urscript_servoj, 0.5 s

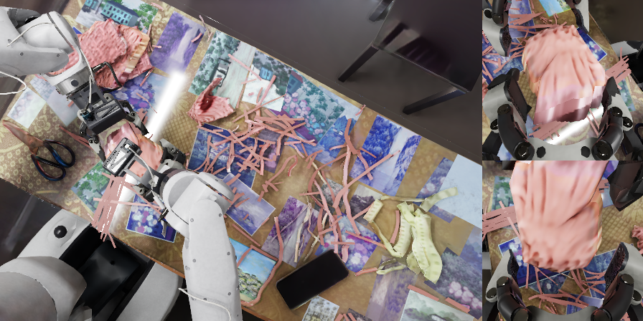R joints -35 -54 32 -92 -23 -45 63, 395 -33 134, -8 62 -78, 100 2 -8, 113. L joints -15 -76 64 -64 36 -46 56, 397 36 151, -33 -81 -49, -94 31 12, 94. Camera 493 -207 879, 4 3 -100, 59 -81 0
servoj([-0.6059, -0.9469, 0.5631, -1.5981, -0.4088, -0.7875, 1.1072]) # right
rq_move(16) # right
servoj([-0.2582, -1.3195, 1.1171, -1.1214, 0.6230, -0.8025, 0.9783]) # left
rq_move(57) # left

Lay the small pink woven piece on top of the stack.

servoj([-0.6166, -0.7875, 0.5788, -1.6136, -0.3714, -0.8977, 1.0443]) # right
rq_move(13) # right
servoj([-0.2967, -1.1750, 1.2009, -1.1931, 0.5652, -0.7166, 0.9890]) # left
rq_move(70) # left
